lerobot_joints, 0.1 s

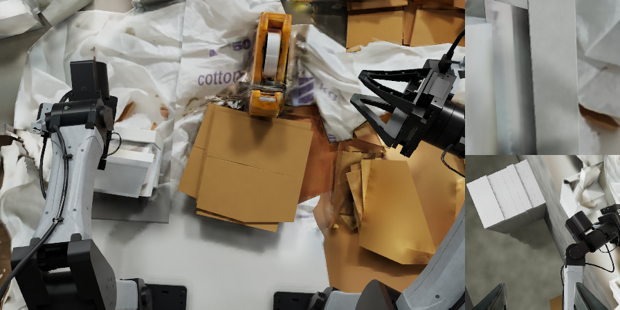R joints -24 99 119 -93 -78 38, 341 -160 433, 45 87 -19, -39 0 -92, 42. L joints 9 99 73 -55 -18 -74, 332 296 108, 10 33 -94, 99 -10 7, 96. Camera 148 2 983, 17 1 -98, 5 -100 0
{"right_j1.pos": -24.1, "right_j2.pos": 98.5, "right_j3.pos": 119.2, "right_j4.pos": -92.9, "right_j5.pos": -78.5, "right_j6.pos": 38.4, "right_grip.pos": 43, "left_j1.pos": 9.1, "left_j2.pos": 99.0, "left_j3.pos": 72.9, "left_j4.pos": -54.9, "left_j5.pos": -17.8, "left_j6.pos": -74.4, "left_grip.pos": 97}

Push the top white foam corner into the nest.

{"right_j1.pos": -24.1, "right_j2.pos": 98.5, "right_j3.pos": 119.2, "right_j4.pos": -92.9, "right_j5.pos": -78.5, "right_j6.pos": 38.4, "right_grip.pos": 44, "left_j1.pos": 9.3, "left_j2.pos": 92.7, "left_j3.pos": 71.4, "left_j4.pos": -55.0, "left_j5.pos": -17.7, "left_j6.pos": -74.2, "left_grip.pos": 98}
